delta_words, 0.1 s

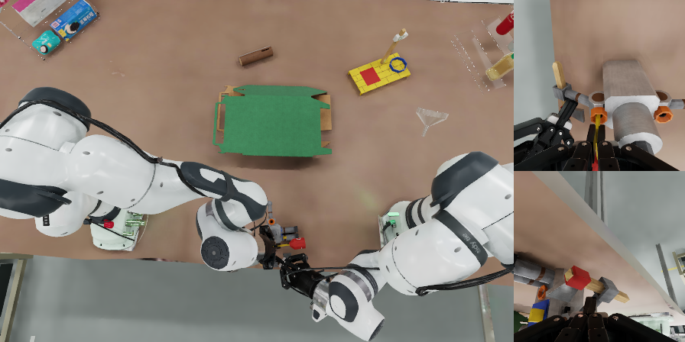R 82 1045 -20, -64 61 46, -58 0 -81, 0. L 69 989 22, 44 90 6, -10 -2 100, 6. Camera 1114, 1 96 26, 100 -1 0

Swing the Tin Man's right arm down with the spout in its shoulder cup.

R left 3 down 14 away 6 tipaway 1 tipleft 1 L right 0 tipaway 0 close 5
